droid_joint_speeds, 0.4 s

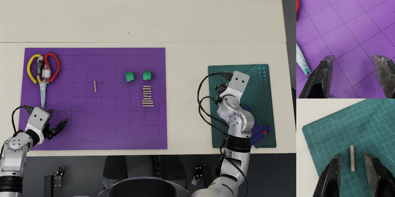R joints -28 -35 -10 5 68 62 -44, 338 -287 27, 59 -25 -77, -39 -92 0, 26. L joints 15 74 4 -2 -50 17 -37, 241 277 39, 59 -41 -69, -54 -84 4, 50. Camera 149 1 864, 18 -2 -98, -1 -100 2

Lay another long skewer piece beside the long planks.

[0.00, 0.00, 0.00, 0.00, 0.00, 0.00, 0.00, 0.69, -0.12, 0.03, -0.10, 0.49, 0.20, -0.27, -0.43, 0.39]
